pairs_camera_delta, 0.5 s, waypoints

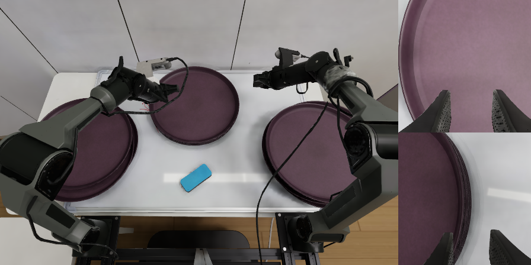R 211 -170 740, -45 -2 89, 89 -2 45, 25. L -131 -123 731, 17 1 98, 98 -14 -17, 28. Camera 761, 0 -42 -91

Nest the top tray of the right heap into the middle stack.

R: position x=+179 y=+109 z=-46 rotation rx=-3.4 ry=+13.5 rz=+7.3 grip=+1 | L: position x=+179 y=+50 z=-35 rotation rx=+6.0 ry=+11.7 rz=+5.8 grip=+1
